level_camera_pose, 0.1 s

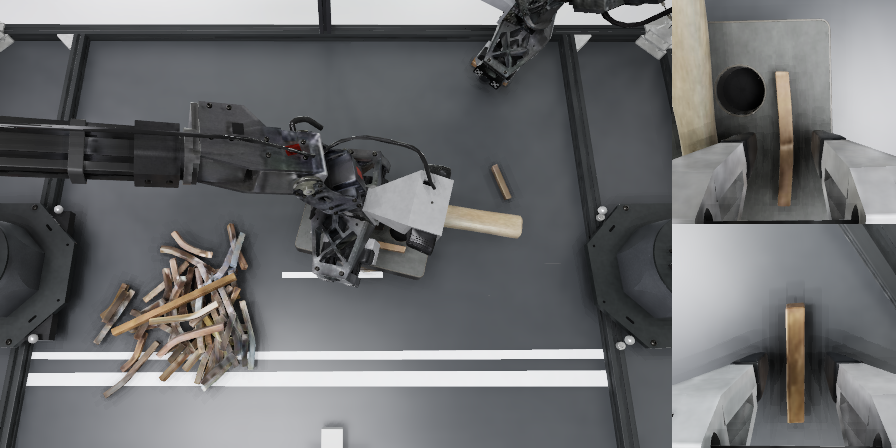R 250 692 480, -14 99 10, 61 0 80, 32. L 44 592 159, 35 93 -9, -27 1 -96, 31. Camera 704, -1 96 29, 100 1 0
R562673370486599510561500580032 L511648290535593491473501404031

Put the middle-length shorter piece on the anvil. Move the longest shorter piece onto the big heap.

R563673370486599510561500580000 L510649289534594491473500404000
